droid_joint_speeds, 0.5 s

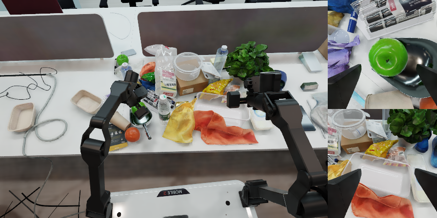R joints 0 72 78 -48 1 1, 355 -310 270, 74 -1 -67, -1 -100 0, 85. L joints -18 123 110 -58 0 41, 469 161 96, 31 -10 -95, -82 -54 -21, 86. Camera -80 45 876, 55 -3 -83, -8 -100 -2

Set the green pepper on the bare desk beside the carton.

[0.00, 0.00, 0.00, 0.00, 0.00, 0.00, 0.01, 0.00, 0.08, -0.06, 0.14, 0.00, 0.00, 0.00]
